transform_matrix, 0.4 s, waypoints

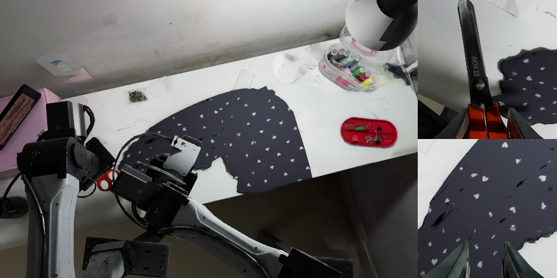R 245 121 100, 55 0 -83, -28 -94 -19, 28. L 208 289 140, 0 7 -100, 74 -68 -5, 31. Camera 175 37 910, 15 1 -99, 8 -100 0
right matrix: 0.785 -0.280 0.553 0.245 -0.337 -0.942 0.001 0.121 0.520 -0.187 -0.833 0.100; gripper: 0.028
left matrix: 0.677 0.736 -0.002 0.208 0.734 -0.676 0.066 0.289 0.047 -0.046 -0.998 0.140; gripper: 0.031

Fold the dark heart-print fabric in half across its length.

right matrix: 0.740 -0.315 0.595 0.238 -0.357 -0.933 -0.050 0.173 0.571 -0.175 -0.802 0.088
left matrix: 0.685 0.726 0.062 0.197 0.722 -0.688 0.071 0.347 0.094 -0.004 -0.996 0.167; gripper: 0.025
